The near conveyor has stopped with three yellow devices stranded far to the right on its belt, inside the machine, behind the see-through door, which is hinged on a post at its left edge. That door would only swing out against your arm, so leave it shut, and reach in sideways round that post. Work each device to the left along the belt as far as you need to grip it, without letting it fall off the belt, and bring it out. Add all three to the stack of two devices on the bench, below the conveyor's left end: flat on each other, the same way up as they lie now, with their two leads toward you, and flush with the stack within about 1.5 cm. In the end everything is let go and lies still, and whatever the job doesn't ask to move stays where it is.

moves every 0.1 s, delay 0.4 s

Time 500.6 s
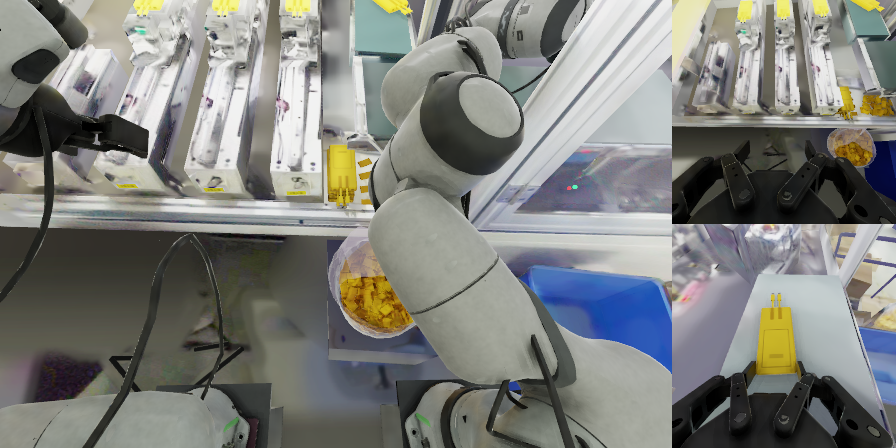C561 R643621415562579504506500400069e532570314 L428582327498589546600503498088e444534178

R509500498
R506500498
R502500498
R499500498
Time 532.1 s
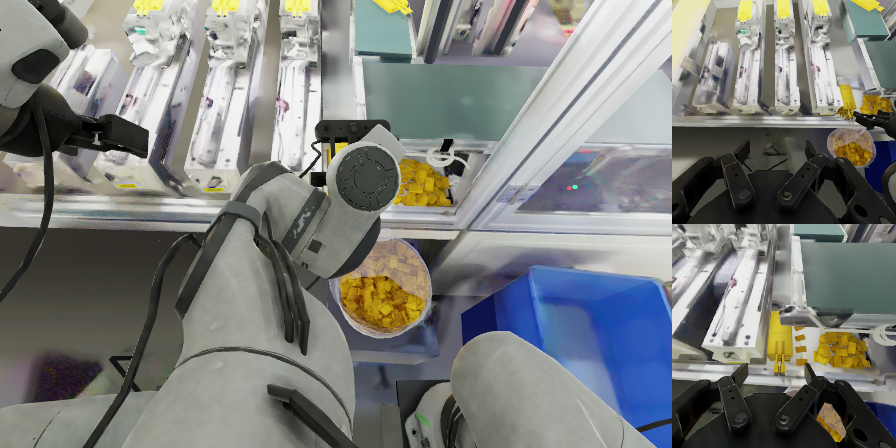C561 R510634356499580560600500502089e505534216 L428582327498589546600503498088e444534178

hold
hold
hold
hold
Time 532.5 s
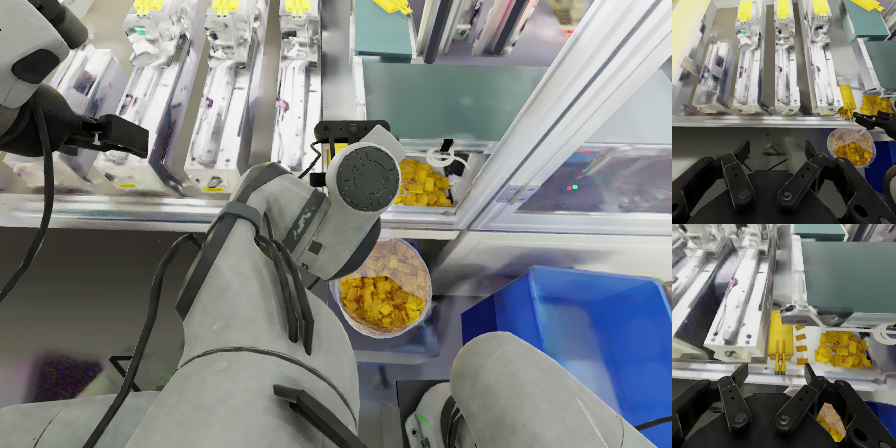C561 R509634355499580560600500502089e506533216 L428582327498589546600503498088e444534178

hold
hold
hold
hold
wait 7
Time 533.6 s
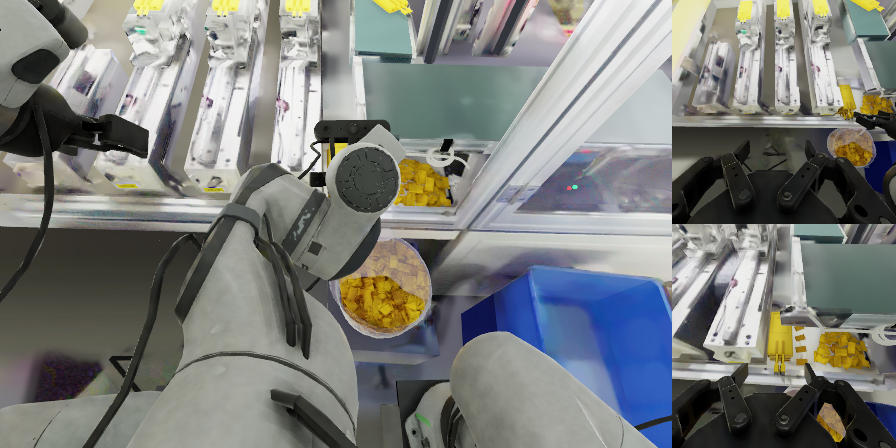C561 R510634356499580560600499502089e505534216 L428582327498589546600503498088e444534178

done
